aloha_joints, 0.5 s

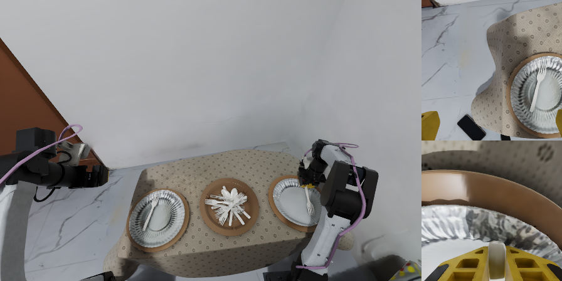R joints -25 121 93 -65 0 -13, 349 -474 37, -5 3 -100, -21 -98 -1, 10. L joints 13 78 98 -83 5 10, 279 360 303, 47 2 -88, 2 -100 -1, 94. Camera -47 -26 795, 69 -2 -73, -5 -100 -2
[0.225, 1.358, 1.710, -1.445, 0.088, 0.183, 1.00, -0.439, 2.114, 1.615, -1.131, 0.000, -0.224, 0.11]

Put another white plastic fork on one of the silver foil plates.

[0.225, 1.358, 1.710, -1.445, 0.088, 0.183, 1.00, -0.435, 2.079, 1.726, -1.258, 0.004, -0.229, 0.23]
